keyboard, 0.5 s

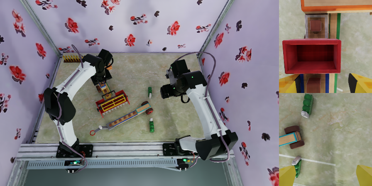R 187 683 381, -7 95 30, 97 0 24, 75. L -213 758 506, -12 96 26, 87 -2 49, 56. Camera 912, 2 88 48, 100 -2 0

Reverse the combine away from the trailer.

L> a14 r58 s11 e1 l1
